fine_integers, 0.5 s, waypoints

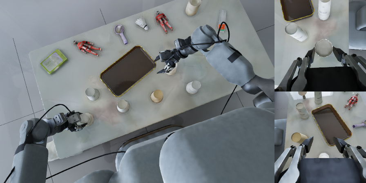R 409 -120 154, 5 57 -82, 100 -8 0, 67. L 275 332 98, 7 -42 -91, -99 -17 0, 56. Camera 121 85 1156, 19 -6 -98, -32 -95 0
40874,-12006,15400,-19579,-18009,-6205,6721,27453,33199,9783,21558,-18212,4767,5578

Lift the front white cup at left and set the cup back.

40874,-12000,15387,-19562,-18016,-6182,6638,27709,32170,6536,21632,-18097,4787,6581
